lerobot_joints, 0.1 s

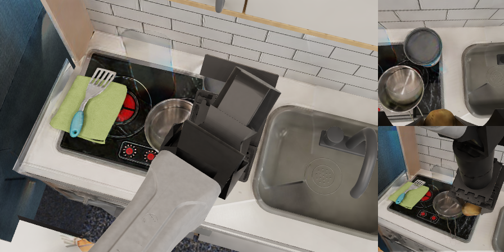R joints -18 94 62 -32 -7 -14, 330 -100 101, 44 -3 -90, -5 -100 1, 44. Camera 164 -102 814, 27 7 -96, 26 -97 0
{"j1.pos": -18.3, "j2.pos": 94.2, "j3.pos": 62.1, "j4.pos": -32.5, "j5.pos": -6.6, "j6.pos": -14.1, "grip.pos": 59}

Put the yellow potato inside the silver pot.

{"j1.pos": -6.6, "j2.pos": 97.8, "j3.pos": 60.1, "j4.pos": -23.8, "j5.pos": 1.3, "j6.pos": 3.7, "grip.pos": 0}
